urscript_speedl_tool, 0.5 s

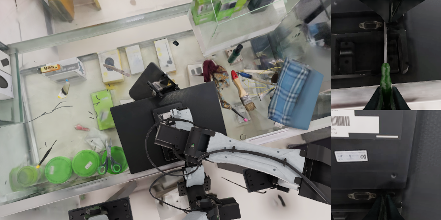R 64 781 55, -5 98 17, 96 0 27, 4. L 77 795 -38, -15 64 75, 98 1 19, 10. Camera 842, 0 98 19, 100 0 0

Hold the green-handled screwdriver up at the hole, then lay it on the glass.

speedl(in_tool([0.001, 0.000, -0.008, 0.00, 0.00, 0.00]), a=5) # right
rq_move(252) # right
speedl(in_tool([0.000, -0.001, 0.002, 0.00, 0.00, 0.00]), a=5) # left
rq_move(255) # left
